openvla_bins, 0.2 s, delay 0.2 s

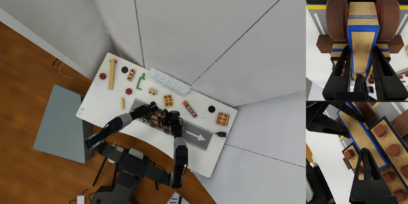R 42 129 1333, -63 -19 75, 75 -39 54, 0. L -15 107 1357, 25 21 94, 41 -91 9, 31. Camera 1430, 0 -11 -99

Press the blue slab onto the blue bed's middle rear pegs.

143 121 118 139 130 126 105 127 126 120 128 129 128 122
